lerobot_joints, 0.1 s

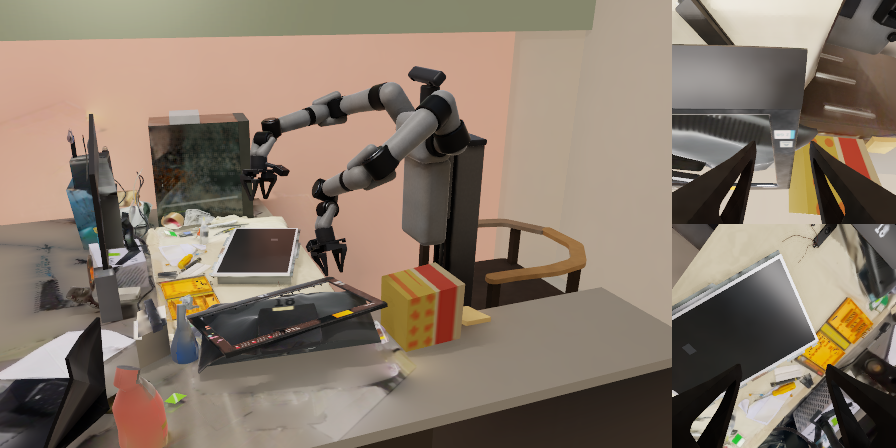R joints -54 60 -47 -95 -13 -22 -72, 490 -221 289, 10 20 -98, 73 65 21, 80. L joints -62 12 -90 -89 32 89 -28, 337 89 125, -9 41 -91, -98 -21 0, 49. Camera 917 1697 901, -32 -88 -34, -94 34 0
{"right_j1.pos": -53.6, "right_j2.pos": 60.1, "right_j3.pos": -47.3, "right_j4.pos": -95.4, "right_j5.pos": -13.4, "right_j6.pos": -21.9, "right_j7.pos": -72.0, "right_grip.pos": 89, "left_j1.pos": -61.6, "left_j2.pos": 11.6, "left_j3.pos": -90.4, "left_j4.pos": -88.7, "left_j5.pos": 32.0, "left_j6.pos": 89.2, "left_j7.pos": -28.0, "left_grip.pos": 55}

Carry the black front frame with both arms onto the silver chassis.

{"right_j1.pos": -53.6, "right_j2.pos": 60.1, "right_j3.pos": -47.3, "right_j4.pos": -95.4, "right_j5.pos": -13.4, "right_j6.pos": -21.9, "right_j7.pos": -72.0, "right_grip.pos": 88, "left_j1.pos": -60.9, "left_j2.pos": 11.5, "left_j3.pos": -90.7, "left_j4.pos": -88.1, "left_j5.pos": 31.8, "left_j6.pos": 88.8, "left_j7.pos": -27.8, "left_grip.pos": 55}
